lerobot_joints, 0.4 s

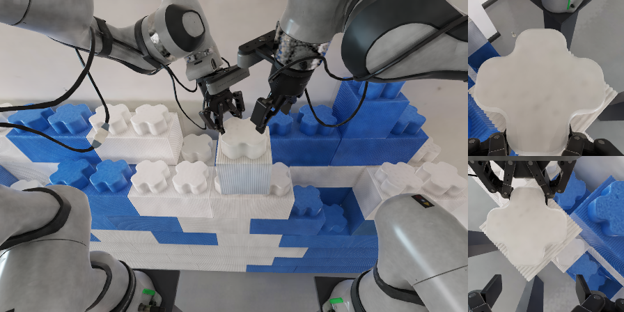R joints 104 -65 -46 -141 -48 95 30, 321 -66 1253, 16 12 -98, 73 -69 3, 89. L joints -68 -9 45 -129 -21 112 120, 386 34 1163, -31 -36 -88, -72 69 -3, 56. Camera -106 2 1603, 67 4 -74, 4 -100 -2
{"right_j1.pos": 104.5, "right_j2.pos": -64.5, "right_j3.pos": -46.3, "right_j4.pos": -140.8, "right_j5.pos": -47.8, "right_j6.pos": 94.9, "right_j7.pos": 30.3, "right_grip.pos": 100, "left_j1.pos": -68.2, "left_j2.pos": -9.2, "left_j3.pos": 44.6, "left_j4.pos": -128.6, "left_j5.pos": -21.4, "left_j6.pos": 112.5, "left_j7.pos": 119.6, "left_grip.pos": 63}

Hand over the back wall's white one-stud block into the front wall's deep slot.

{"right_j1.pos": 106.4, "right_j2.pos": -63.1, "right_j3.pos": -47.8, "right_j4.pos": -140.7, "right_j5.pos": -46.6, "right_j6.pos": 97.1, "right_j7.pos": 32.6, "right_grip.pos": 100, "left_j1.pos": -68.2, "left_j2.pos": -6.4, "left_j3.pos": 44.5, "left_j4.pos": -127.2, "left_j5.pos": -22.2, "left_j6.pos": 111.8, "left_j7.pos": 119.9, "left_grip.pos": 18}
